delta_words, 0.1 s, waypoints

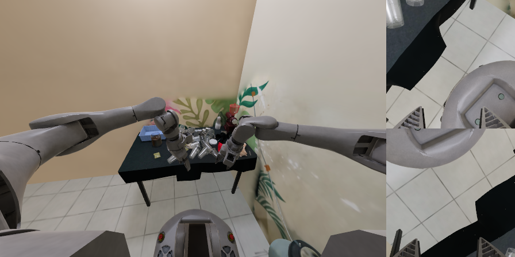R 185 542 478, -11 96 25, -89 -21 40, 64. L -50 522 454, 16 97 15, 70 -1 -72, 64. Base. Camera 698, 0 50 86, 100 0 0

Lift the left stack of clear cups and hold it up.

R right 0 tipaway 0 open 1 L right 0 tipaway 0 open 1 B518507497
